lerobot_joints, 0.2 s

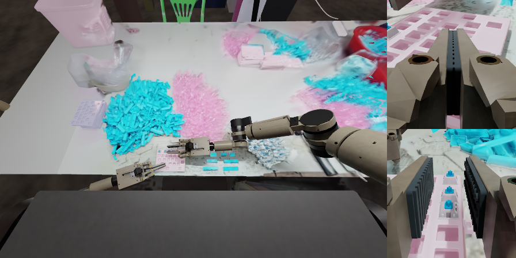R joints -34 96 144 48 -132 -38 12, 337 112 46, -1 98 -19, 100 1 0, 19. L joints 86 56 -30 -93 15 -19 -23, 269 147 24, 36 -91 -20, -93 -36 0, 0. Base. Head 0 66. Camera 172 1 640, 41 0 -91, 0 -100 -1
{"right_j1.pos": -33.6, "right_j2.pos": 95.7, "right_j3.pos": 144.0, "right_j4.pos": 48.2, "right_j5.pos": -132.4, "right_j6.pos": -37.8, "right_j7.pos": 12.0, "right_grip.pos": 26, "left_j1.pos": 86.1, "left_j2.pos": 56.4, "left_j3.pos": -29.6, "left_j4.pos": -93.2, "left_j5.pos": 15.1, "left_j6.pos": -19.5, "left_j7.pos": -22.6, "left_grip.pos": 0, "forward.pos": 0.0, "left.pos": 0.0, "turn_left.pos": 0.0, "pan.pos": 0.0, "tilt.pos": 65.9}

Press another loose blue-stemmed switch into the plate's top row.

{"right_j1.pos": -33.5, "right_j2.pos": 95.7, "right_j3.pos": 144.1, "right_j4.pos": 48.3, "right_j5.pos": -132.4, "right_j6.pos": -37.8, "right_j7.pos": 11.8, "right_grip.pos": 28, "left_j1.pos": 86.1, "left_j2.pos": 56.4, "left_j3.pos": -29.6, "left_j4.pos": -93.2, "left_j5.pos": 15.1, "left_j6.pos": -19.5, "left_j7.pos": -22.6, "left_grip.pos": 0, "forward.pos": 0.1, "left.pos": 0.0, "turn_left.pos": 0.0, "pan.pos": 0.0, "tilt.pos": 66.0}
